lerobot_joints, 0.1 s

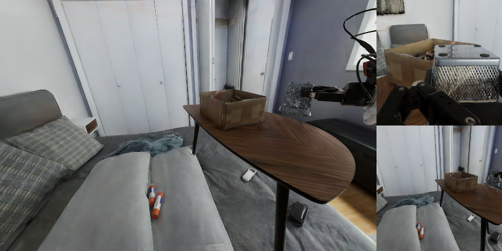R joints -7 4 -36 -144 100 92 33, 522 -125 131, 79 62 -1, 62 -79 -1, 78. Camera 130 441 257, 87 -27 -41, -31 -95 -4
{"j1.pos": -6.5, "j2.pos": 4.1, "j3.pos": -36.0, "j4.pos": -143.7, "j5.pos": 100.0, "j6.pos": 91.8, "j7.pos": 33.3, "grip.pos": 88}

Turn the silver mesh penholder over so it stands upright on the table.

{"j1.pos": -6.6, "j2.pos": 4.1, "j3.pos": -36.1, "j4.pos": -143.8, "j5.pos": 100.0, "j6.pos": 91.2, "j7.pos": 33.2, "grip.pos": 57}
